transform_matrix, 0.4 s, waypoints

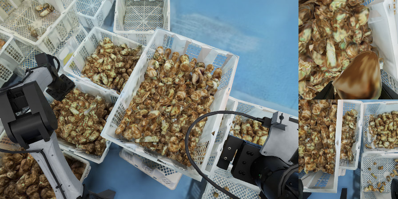R 272 -191 687, 47 0 -88, -1 -100 0, 98. L 366 469 297, 12 10 -99, 94 -33 8, 47. Camera 160 3 1119, 34 11 -93, 33 -94 1
right matrix: 0.885 -0.008 0.466 0.272 -0.008 -1.000 -0.004 -0.191 0.466 0.000 -0.885 0.687; gripper: 0.098
left matrix: 0.317 0.941 0.116 0.366 0.939 -0.329 0.101 0.469 0.133 0.077 -0.988 0.297; gripper: 0.047

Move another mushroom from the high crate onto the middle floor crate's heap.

right matrix: 0.885 -0.009 0.466 0.273 -0.008 -1.000 -0.004 -0.191 0.466 0.000 -0.885 0.687
left matrix: 0.167 0.977 0.131 0.369 0.973 -0.185 0.139 0.525 0.160 0.105 -0.982 0.201; gripper: 0.044
